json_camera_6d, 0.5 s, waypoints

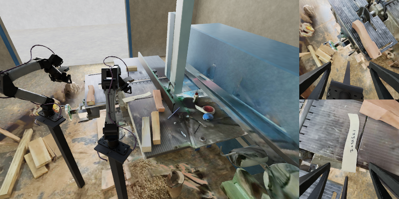R -183 -79 1374, 41 52 75, 57 50 -66, 86. L -646 -138 1269, 14 40 90, 97 14 -21, 85. Camera 832, 0 -81 -58
{"right": {"position": [-0.183, -0.079, 1.374], "rotation": [0.716, -0.691, 0.094, 0.567, 0.499, -0.656], "gripper": 0.086}, "left": {"position": [-0.646, -0.138, 1.269], "rotation": [0.211, -0.904, 0.372, 0.968, 0.140, -0.209], "gripper": 0.085}}

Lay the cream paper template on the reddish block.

{"right": {"position": [-0.180, -0.075, 1.369], "rotation": [0.734, -0.678, 0.048, 0.501, 0.493, -0.711], "gripper": 0.086}, "left": {"position": [-0.646, -0.138, 1.269], "rotation": [0.212, -0.904, 0.372, 0.968, 0.141, -0.209], "gripper": 0.086}}
